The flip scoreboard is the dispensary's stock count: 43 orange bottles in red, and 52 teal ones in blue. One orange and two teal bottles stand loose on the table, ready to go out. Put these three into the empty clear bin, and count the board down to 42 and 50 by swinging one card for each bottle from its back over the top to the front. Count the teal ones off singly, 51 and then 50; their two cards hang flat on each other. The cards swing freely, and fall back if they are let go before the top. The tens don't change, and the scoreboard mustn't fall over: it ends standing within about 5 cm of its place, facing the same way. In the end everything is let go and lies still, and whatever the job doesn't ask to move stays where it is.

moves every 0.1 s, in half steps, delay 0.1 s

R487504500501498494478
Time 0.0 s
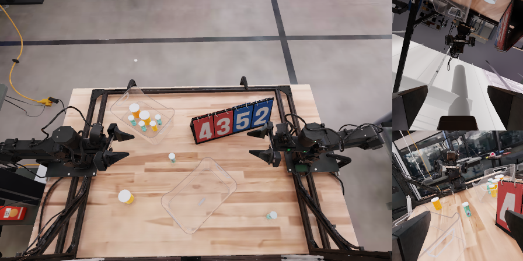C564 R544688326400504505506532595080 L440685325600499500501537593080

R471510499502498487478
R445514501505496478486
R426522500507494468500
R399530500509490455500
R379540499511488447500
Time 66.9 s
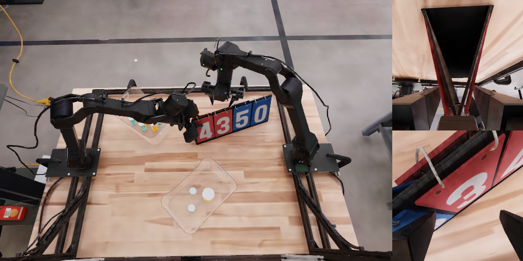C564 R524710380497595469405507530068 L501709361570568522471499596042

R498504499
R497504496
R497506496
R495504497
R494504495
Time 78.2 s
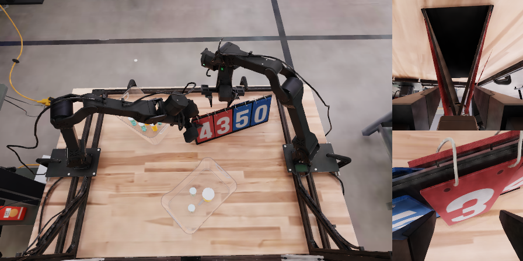C564 R522709379491593466400491500068 L501709361570568522471499596042

R498490504492504516500
R497490505493504514500
R497490505491504513500
R499494502493502510500
R499496502495502509500
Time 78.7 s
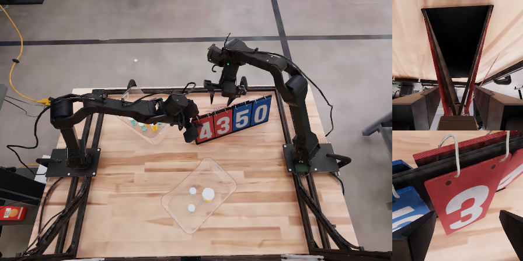C564 R522708381479589459402479505068 L501709361570568522471499596042

hold
hold
hold
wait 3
R499498502501508498500
R500498504499516497500
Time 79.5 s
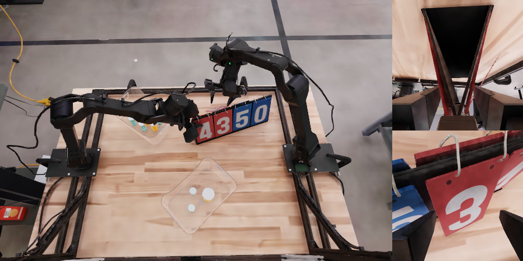C564 R522707381476588459403476507068 L501709361570568522471499596042

R503500508499530497500
R504500509502538496500
R504502511497542496500
R504502511492544494500
R506504510486544493500
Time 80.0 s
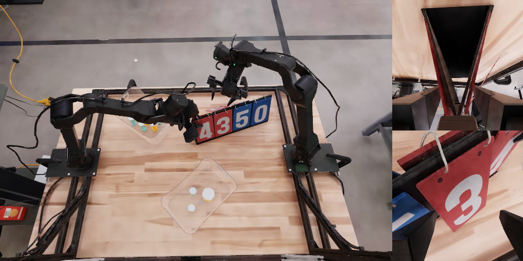C564 R523708383468589466408480534068 L501709361570568522471499596042

R506504510483542494500
R506506510478542491500
R509508509475544487500
R509508509474544485500
R510510507473544482500
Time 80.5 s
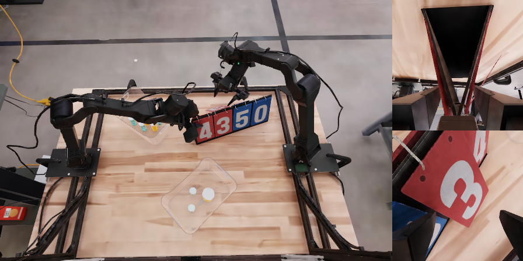C564 R526709386463586466427496568068 L501709361570568522471499596042

R511510505473544482500
R513510505476544481500
R514508503480544481500
R513508502482546482500
R513506502484544487500
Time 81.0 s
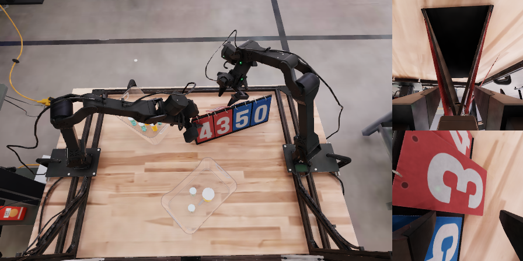C564 R529711387463585463459521589068 L501709361570568522471499596042

R513504500485542490500
R512504499485536495500
R510504498484532496500
R505502498490518497500
R501502498498506499500
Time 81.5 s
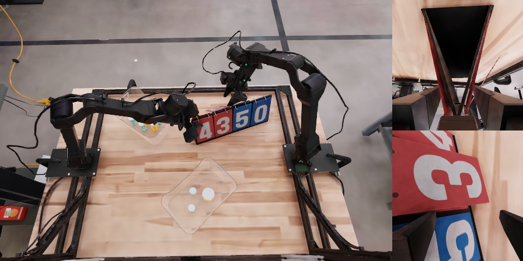C564 R532712387458584465490534594068 L501709361570568522471499596042

hold
hold
hold
hold
R499500502
hold
